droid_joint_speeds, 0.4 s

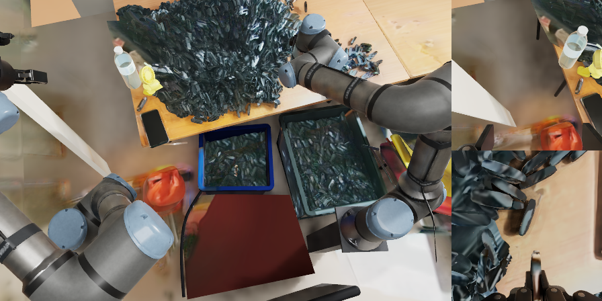R joints -60 -115 -98 -57 91 36, 592 -286 669, -1 0 -100, -11 -99 0, 10. L joints -44 -53 -110 -85 71 42, 373 542 1021, 48 1 -88, 1 -100 -1, 88. Camera -142 19 1722, 38 -1 -92, -3 -100 0

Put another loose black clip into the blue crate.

[0.28, 0.35, -0.40, 0.07, -0.03, 0.28, 1.00, 0.00, 0.00, 0.00, 0.00, 0.00, 0.00, 0.00]
